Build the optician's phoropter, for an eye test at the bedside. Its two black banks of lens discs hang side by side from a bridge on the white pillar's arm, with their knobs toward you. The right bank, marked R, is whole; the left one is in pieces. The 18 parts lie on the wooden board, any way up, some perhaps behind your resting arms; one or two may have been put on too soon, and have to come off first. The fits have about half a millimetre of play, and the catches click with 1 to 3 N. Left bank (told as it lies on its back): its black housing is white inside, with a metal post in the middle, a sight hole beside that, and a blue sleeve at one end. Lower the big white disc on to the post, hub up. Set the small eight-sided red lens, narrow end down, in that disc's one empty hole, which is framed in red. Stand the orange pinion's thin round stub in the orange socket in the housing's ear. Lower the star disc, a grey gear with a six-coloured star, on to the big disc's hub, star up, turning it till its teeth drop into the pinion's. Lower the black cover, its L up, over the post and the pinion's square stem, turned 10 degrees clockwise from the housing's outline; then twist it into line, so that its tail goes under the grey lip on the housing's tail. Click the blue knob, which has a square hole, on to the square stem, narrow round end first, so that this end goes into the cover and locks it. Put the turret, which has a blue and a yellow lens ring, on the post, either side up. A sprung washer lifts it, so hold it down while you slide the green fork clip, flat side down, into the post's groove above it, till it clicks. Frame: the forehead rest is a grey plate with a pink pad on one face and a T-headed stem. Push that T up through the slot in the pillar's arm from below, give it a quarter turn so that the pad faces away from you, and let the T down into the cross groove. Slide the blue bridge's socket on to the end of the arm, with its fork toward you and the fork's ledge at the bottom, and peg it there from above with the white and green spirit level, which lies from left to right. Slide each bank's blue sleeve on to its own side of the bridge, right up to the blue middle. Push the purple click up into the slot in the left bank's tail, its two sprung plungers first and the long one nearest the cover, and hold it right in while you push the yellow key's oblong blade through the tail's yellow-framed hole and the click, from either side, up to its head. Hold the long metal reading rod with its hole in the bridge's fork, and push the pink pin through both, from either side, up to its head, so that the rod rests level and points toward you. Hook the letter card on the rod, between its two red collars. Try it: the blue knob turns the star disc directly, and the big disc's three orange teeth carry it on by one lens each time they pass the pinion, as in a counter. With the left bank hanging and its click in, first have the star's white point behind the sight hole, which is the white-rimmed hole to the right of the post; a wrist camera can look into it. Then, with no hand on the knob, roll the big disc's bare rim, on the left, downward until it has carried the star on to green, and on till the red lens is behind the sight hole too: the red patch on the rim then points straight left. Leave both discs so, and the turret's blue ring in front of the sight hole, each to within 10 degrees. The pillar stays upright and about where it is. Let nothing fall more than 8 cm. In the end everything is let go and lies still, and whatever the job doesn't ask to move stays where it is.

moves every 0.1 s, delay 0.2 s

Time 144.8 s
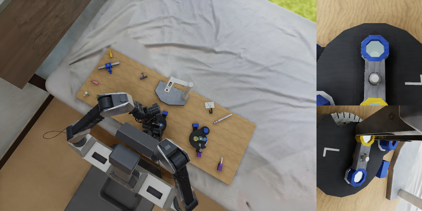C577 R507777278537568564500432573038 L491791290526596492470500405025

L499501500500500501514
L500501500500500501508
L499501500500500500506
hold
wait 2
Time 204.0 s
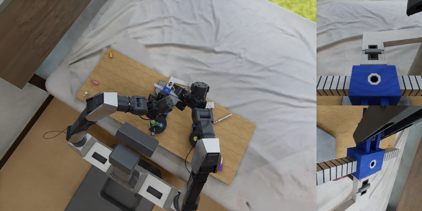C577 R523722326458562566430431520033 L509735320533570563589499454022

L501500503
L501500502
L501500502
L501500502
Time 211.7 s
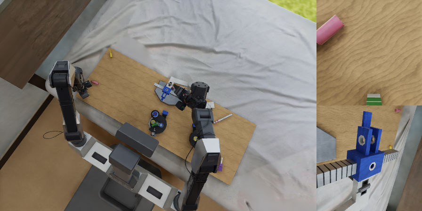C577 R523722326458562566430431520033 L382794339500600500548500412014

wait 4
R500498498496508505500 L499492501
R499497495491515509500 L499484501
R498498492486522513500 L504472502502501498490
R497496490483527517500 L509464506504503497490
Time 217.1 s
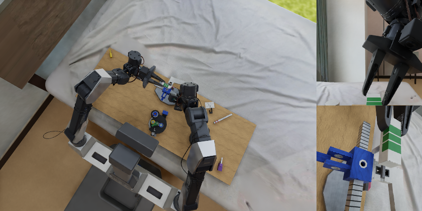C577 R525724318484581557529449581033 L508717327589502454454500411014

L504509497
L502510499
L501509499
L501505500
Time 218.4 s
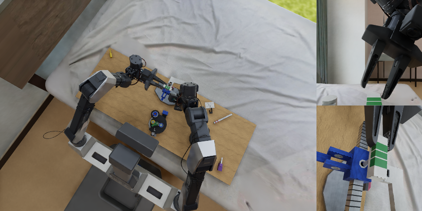C577 R525724318484581557529449581033 L509721326589499454454501411014

L499506501
L499507501
L499508501
L499510501
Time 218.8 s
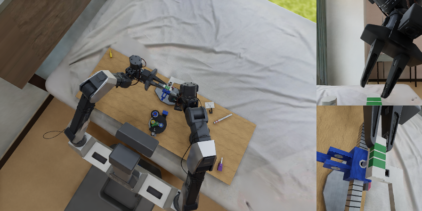C577 R525724318484581557529449581033 L509722326589499453454502411014

L500512501
L500500500500500500490
L500500500
hold
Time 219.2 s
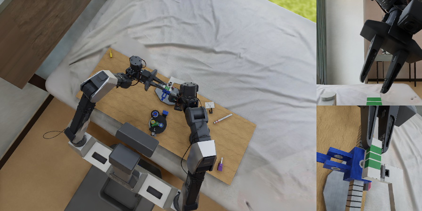C577 R525724318484581557529449581033 L509724326588499453453502412014

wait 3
L499501501
L499503501499500501490
L500506501
L500508501
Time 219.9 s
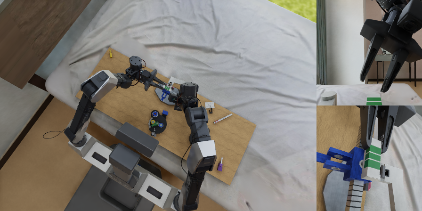C577 R525724318484581557529449581033 L509724326588499453453502412014

L500510501
L500510501
L500509501
L500508501
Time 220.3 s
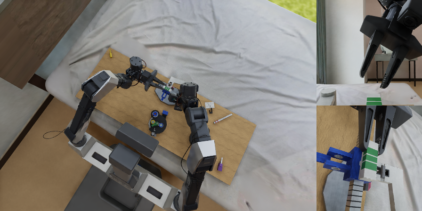C577 R525724318484581557529449581033 L509726326588499453453502412014

L500506501
L500504500
L499503500
L500503501
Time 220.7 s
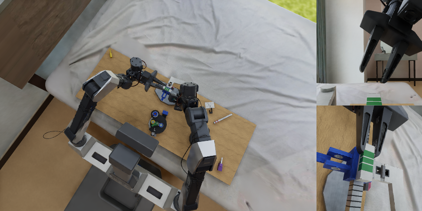C577 R525724318484581557529449581033 L509727326588499453453501412014

L500503501
L500502501
L500503500
L500502500
L500502501
L500502501
L500502500
L500502500
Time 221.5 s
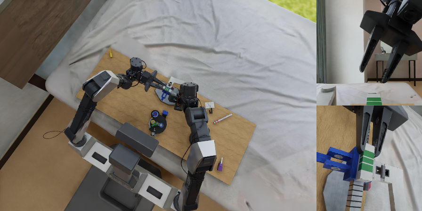C577 R525724318484581557529449581033 L509727326588499453453502412014

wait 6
L499498501
L499495501501500499490
L499496501501500499514
L499496501501500499509
L499496501501500499506
L500493500
L500493500
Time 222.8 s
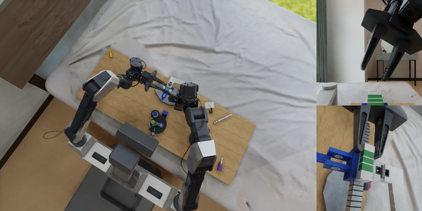C577 R525724318484581557529449581033 L509728326588499453453501411023

L500494500
L500494500
L500495500
L500496500
L500497500
L500498500
hold
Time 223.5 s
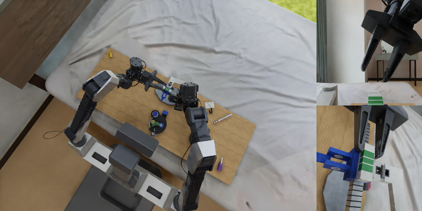C577 R525724318484581557529449581033 L509728326589499453453501411023

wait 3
R497506489498499502500 L493500503
R495513478496499503500 L486501506
R495525466492498504500 L477501512
R497531462491498506500 L472502516
R500545464488498507500 L468502518499498502500
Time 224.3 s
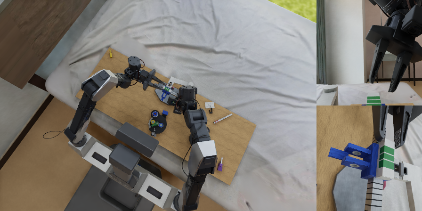C577 R523730313481583552529454584033 L506727328588498452452503412023

R503555469486499508500 L466503519498497502500
R505560477485500510500 L462507514496490505500
R507563481483500510500 L459513509494484509500
R511562493484500510500 L453517499490477515500
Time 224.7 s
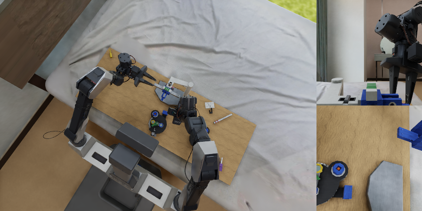C577 R521746300469587538530471591033 L494728333589499455455500411023

R513560502485501510500 L449518494489472519500
R515549511488502508500 L446519488489471523500
R514540514491502506500 L445519486490470525500
R509524510495501503500 L445517484492472527500
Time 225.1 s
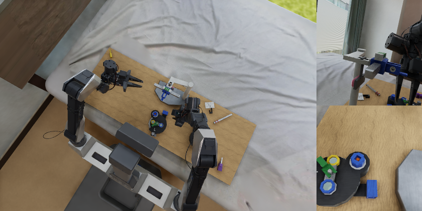C577 R523766298456587521532493595033 L476737334597517485489479403023

R505512503 L445517484493474528500
R501504499 L447515484494476529500
L449516483495478531500
L452515484496482530500
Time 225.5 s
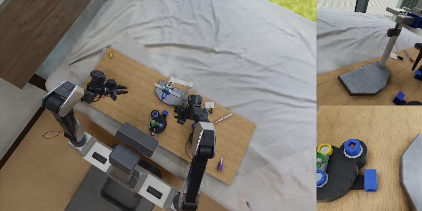C577 R526775301453587516533501594033 L457747330585550514532471410023

L456515484497485529500
L465513488497489525500
L474510490497493519500
L488505494499496510500
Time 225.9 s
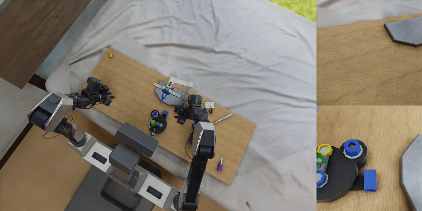C577 R526775301453587516533500595033 L434756324542585531569491428023

L497502496499499503500
L501500498
hold
hold
